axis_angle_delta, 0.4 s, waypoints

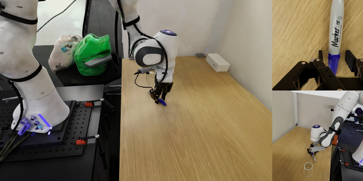R 509 79 17, 0 0 -100, 86 52 0, 45. Camera 338 -456 529, 7 77 -63, 100 -9 -1

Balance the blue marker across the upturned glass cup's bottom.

position: 0.0 0.0 0.0; rotation: 0.57 -0.44 0.70 0.1; gripper: 0.6
